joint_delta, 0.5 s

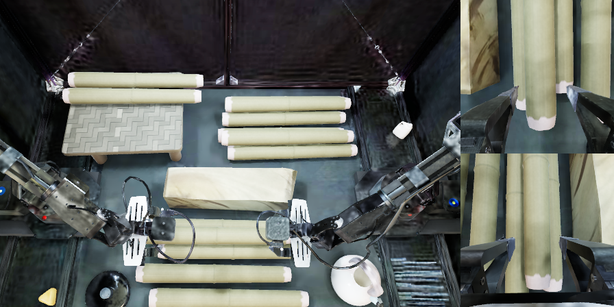R joints 30 -5 40 -45 35 63, -111 -107 108, 14 56 -82, 99 -4 15, 53. L joints -33 -13 44 28 43 -49, -107 173 114, 11 -43 -90, -99 1 -13, 55. Camera -303 17 959, 44 -2 -90, -1 -100 2

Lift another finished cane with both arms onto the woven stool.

R492546530413444597499 L507543539548426442499
